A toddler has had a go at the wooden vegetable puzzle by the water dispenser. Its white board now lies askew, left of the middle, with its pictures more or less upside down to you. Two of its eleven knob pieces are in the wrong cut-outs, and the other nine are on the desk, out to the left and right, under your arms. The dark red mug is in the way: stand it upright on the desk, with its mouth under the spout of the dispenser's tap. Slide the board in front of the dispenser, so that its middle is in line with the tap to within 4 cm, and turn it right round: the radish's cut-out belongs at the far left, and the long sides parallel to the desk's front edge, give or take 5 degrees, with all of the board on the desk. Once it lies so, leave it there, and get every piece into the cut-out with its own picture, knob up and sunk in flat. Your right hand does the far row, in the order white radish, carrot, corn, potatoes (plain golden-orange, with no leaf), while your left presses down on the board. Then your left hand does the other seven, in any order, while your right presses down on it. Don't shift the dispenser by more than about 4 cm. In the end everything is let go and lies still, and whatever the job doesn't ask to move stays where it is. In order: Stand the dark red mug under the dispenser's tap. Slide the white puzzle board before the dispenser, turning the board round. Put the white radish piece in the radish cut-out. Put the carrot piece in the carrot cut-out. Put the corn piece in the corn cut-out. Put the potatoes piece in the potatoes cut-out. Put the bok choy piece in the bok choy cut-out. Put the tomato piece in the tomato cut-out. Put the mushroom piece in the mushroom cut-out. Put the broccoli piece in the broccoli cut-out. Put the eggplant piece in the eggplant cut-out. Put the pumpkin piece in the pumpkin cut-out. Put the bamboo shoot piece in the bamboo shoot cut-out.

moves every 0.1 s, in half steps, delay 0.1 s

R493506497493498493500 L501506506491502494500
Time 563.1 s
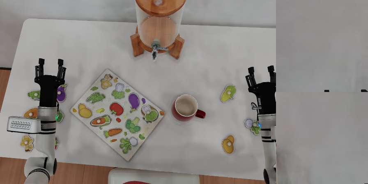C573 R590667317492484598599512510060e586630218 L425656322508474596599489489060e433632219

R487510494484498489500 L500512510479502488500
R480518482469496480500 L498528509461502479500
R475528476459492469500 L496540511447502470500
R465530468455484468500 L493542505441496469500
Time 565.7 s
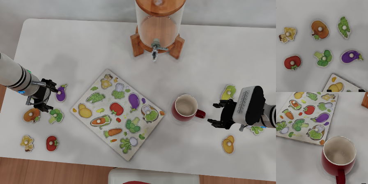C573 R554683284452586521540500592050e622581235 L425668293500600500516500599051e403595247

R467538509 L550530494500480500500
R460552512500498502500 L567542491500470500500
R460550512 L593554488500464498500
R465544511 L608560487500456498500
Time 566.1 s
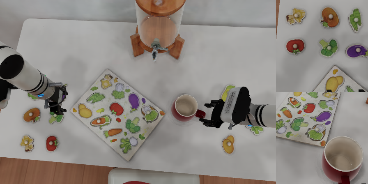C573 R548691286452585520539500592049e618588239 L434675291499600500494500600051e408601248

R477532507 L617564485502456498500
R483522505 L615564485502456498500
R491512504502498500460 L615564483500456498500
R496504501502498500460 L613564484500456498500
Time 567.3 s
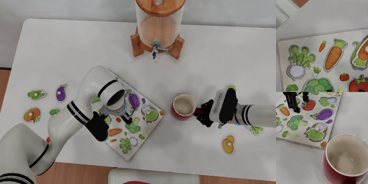C573 R544697287451585520538500593015e615594242 L478700285500600500432500573051e439619251

R498488500
R498476500
R487460517502504500490
R476450533502508500490
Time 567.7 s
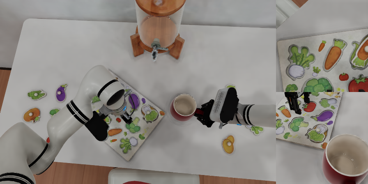C573 R544695287452585520540501592015e615592243 L478700286500600500432500573051e439619251

R453468560504510501490 Le488488511
R438492577504516501490 Le486486513
R435502574504514499490 L496498503
R437500563502510502490
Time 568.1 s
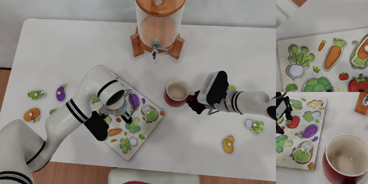C573 R536690299455586526550500586015e609591250 L478700286500600500432500573051e438617252

R454500544502508502490
R471498530502506502490
R484500513
R493498507 Le491490508
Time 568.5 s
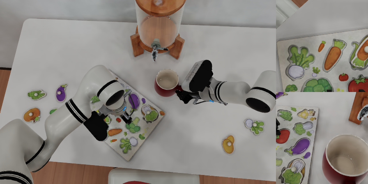C573 R528691307456585529555500584015e602594256 L477700286499600500432500573051e438617253

R496498503 Le493490507
R496498503
R496498503
R496498503
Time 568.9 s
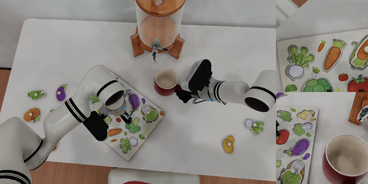C573 R528691307456585529555500584015e602595256 L477700286500600500432500573051e437616253

R496498503
R498498502
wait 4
R495502507 L504514499
R491506514 L505530497
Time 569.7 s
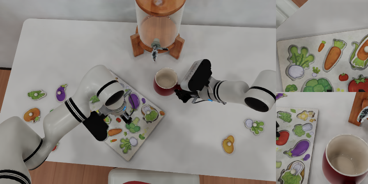C573 R527691308456585529555500583015e601595256 L477701286500600500431500573051e437616253

R481512526 L505534495
R472516536 L503532495500502498500
R469516539 L502522498
R467516539 L501512496
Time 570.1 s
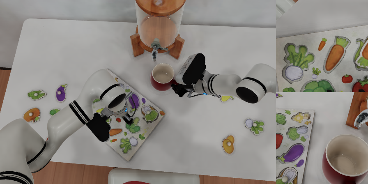C573 R524693314456585530555499584015e596597259 L478706286500600500432500573051e438617253

R470514534 L502506498e496490509
R473512530 L502506498e494488511
R478510521 L498502502
R482508514 L496502501
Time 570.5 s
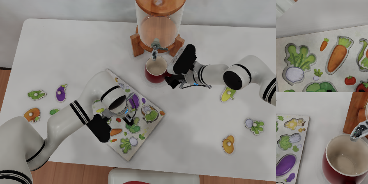C573 R519696322456585530555499584015e587600262 L479708285501600500432500574051e438616253

R491508504
R496508499
R499508496
R501506496
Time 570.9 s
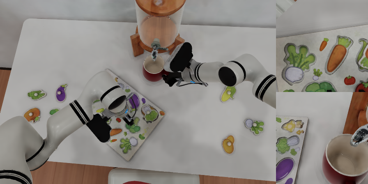C573 R517697324456585530555499583015e584601263 L479708285501600500432500574051e437616254

R502504498498500498534 Le496490509
R502502498498500498534 Le496490509
R501502496500500498527
R501504494498500498508
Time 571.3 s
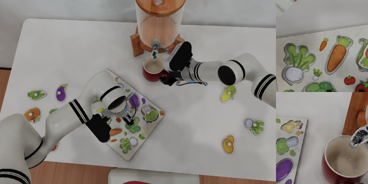C573 R517697324456585530556499583044e583602263 L479708285501600500432500574051e437615254

R502504498
R504502499
hold
hold
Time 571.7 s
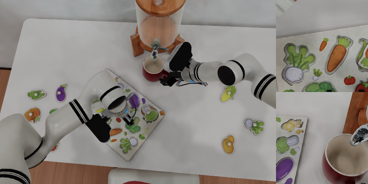C573 R517697324456585529555500583048e583601263 L479708285501600500432500574051e437615255

R507488495
R515476491
R526454487
R537440482
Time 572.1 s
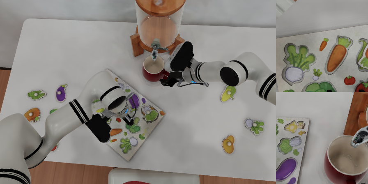C573 R518693322456585529555500583048e586599263 L479708285501600500432500574051e437615255

R534448487
R529464492
R517484495
R508496498 Le500492508
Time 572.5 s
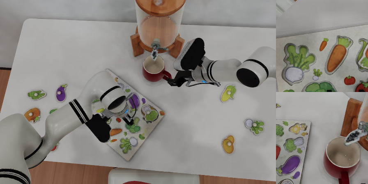C573 R523684319456585529555500583048e595591262 L479708285501600500432500574051e437615255

Le500492508
hold
hold
hold
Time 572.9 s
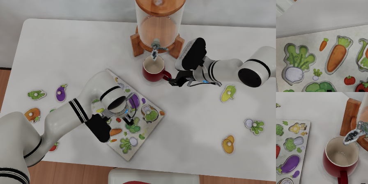C573 R524684319456585529555500583048e595591262 L479708285501600500432500574051e437614255

R511502496503494495500
R521504492507488493500 L500498500
R536508485511480486500
R549512480515476481500
R553510479514472479496 L500500500500500500460
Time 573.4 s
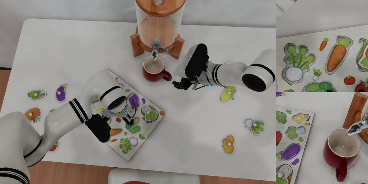C573 R529685316460587530545491589048e598589261 L479708285501600500432500574051e437614255

R553510481514472479500 L500500500500500500460
R553510481514472479495 L500500498500500500462
R555510479514470477500 L500500500500500500471
R555510481512470477500 L500500500500500500471e498490509
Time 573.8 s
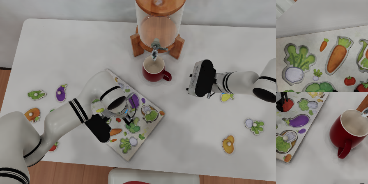C573 R540688312468590531523476594043e603586259 L478708285500600500432500573031e436614255

R553510481512470477500 L500500500500500500471e498490509
R553510479512472477500
R553510477510470478500e524502477
R555510477510470478494e526504475
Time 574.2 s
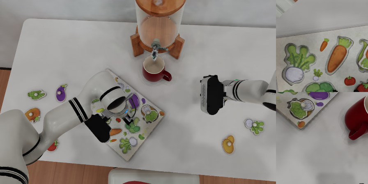C573 R551690307476592532496466594042e606583256 L478708285500600500432500574031e436613256

R557512477508472478494
R555512477508470476495
R553510481508470476500
R553512477506468476500e521506473 L498498492500508500490
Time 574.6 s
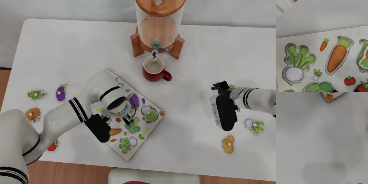C573 R562692303484593534470463588036e610583252 L478708285500600500432500574031e436613256

R555510477506470476500e524512469 L495496483500516500490
R556514473504474479500 L486496472498530500490
R556514475504470477500 L477500468498540500490
R555510479504470477494 L474500471500542500490
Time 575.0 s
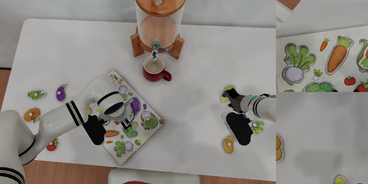C573 R573695298493594535445467577036e614583248 L477707281500600500446500584031e433613256

R553510479504470477494e517508472 L472500473500542500490
R553510477501470475494e518514468 L471500479500544500490
R555514471499472476500 L472500483500544500490
R552514473500470478500 L473500489502544500490
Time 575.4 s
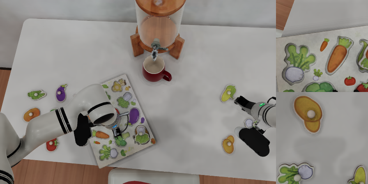C573 R584697293501593536423478561029e617584243 L471707276500600499477501597031e426611254

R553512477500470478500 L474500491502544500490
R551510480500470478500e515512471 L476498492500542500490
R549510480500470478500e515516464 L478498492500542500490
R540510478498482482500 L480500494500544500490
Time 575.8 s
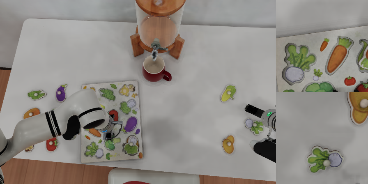C573 R595699289509592537409493541028e619584240 L466707274500600500511500599031e421608254

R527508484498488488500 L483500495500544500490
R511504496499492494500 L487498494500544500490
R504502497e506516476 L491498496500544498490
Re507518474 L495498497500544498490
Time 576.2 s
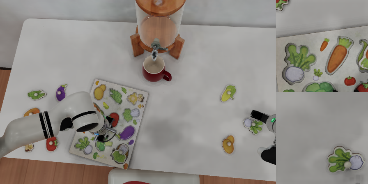C573 R600700287513592537405500533028e620586237 L463708272500600499544501590031e418605255

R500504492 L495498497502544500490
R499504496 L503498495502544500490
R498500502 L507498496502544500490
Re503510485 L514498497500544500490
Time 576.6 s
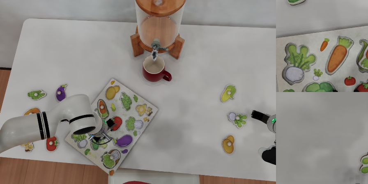C573 R600701286513592537406501533028e621588234 L462708270500600500571500570031e418602256

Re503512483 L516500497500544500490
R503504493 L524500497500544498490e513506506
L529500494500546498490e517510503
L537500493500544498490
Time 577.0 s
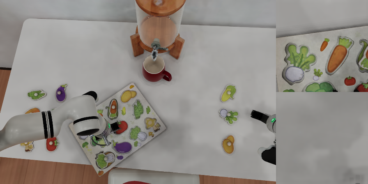C573 R600701286513592537406500533028e621589233 L466707270500600499591500542031e420601258

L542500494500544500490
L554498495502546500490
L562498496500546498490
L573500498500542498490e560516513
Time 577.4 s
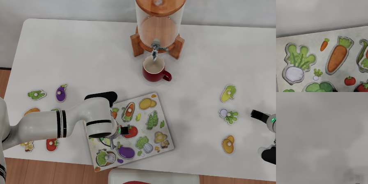C573 R600701287513592537406500533028e621589233 L474707269500600500599500510031e428602261

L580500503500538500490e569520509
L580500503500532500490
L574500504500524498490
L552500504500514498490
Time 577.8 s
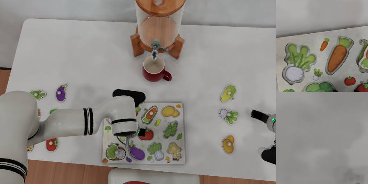C573 R600701287513592537406500533028e621589232 L489708270500600500599500484031e440604264

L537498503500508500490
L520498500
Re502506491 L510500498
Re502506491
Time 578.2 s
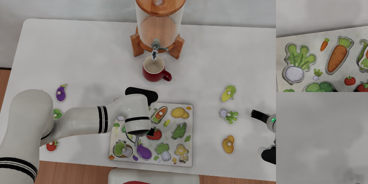C573 R600700287513592537405500533028e621589232 L495707271500600500598500479030e446604264

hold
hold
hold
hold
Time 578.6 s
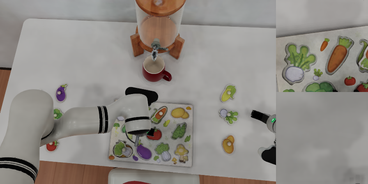C573 R600701286513592537406500533028e621590232 L495707271500600500598500479030e447604264

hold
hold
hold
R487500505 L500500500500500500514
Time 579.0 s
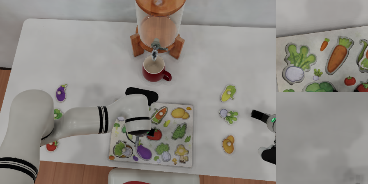C573 R600701287513592537406500533028e621590232 L495707271500600500598500479030e447604264

R475500509 L500500500500500500511
R445498523 L500500500500500500508
R423498534
R410498538
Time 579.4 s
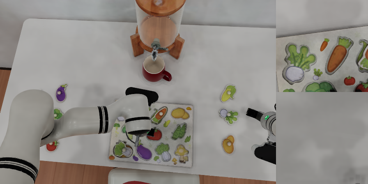C573 R594701289514592536406502534028e618593235 L495707271500600500598500479040e447604264

R414500537
R438500528
R455498519
R482498510
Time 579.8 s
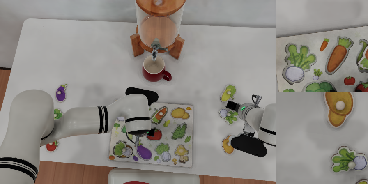C573 R580701295513592537406500533028e611599244 L495707271500600500598500479040e447604264

R493498505
R500500502 L500484500
L500468498
L496460489498472492495
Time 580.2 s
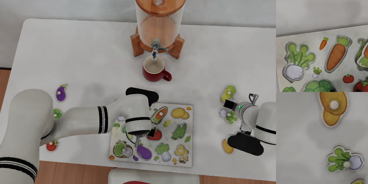C573 R578701296513592537406500533028e609599245 L495706270500600500598500478040e445604264

L491460477497446486495
L480478463491424484487
L481492455486408480489
L480500449482404481484
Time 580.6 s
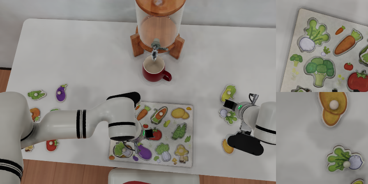C573 R578701296513592537406500533028e609599245 L495699264512599498596489525030e434605261

L482502449478406480489
L481502447474406481487
L481502447470404481491
L484516452470418483487
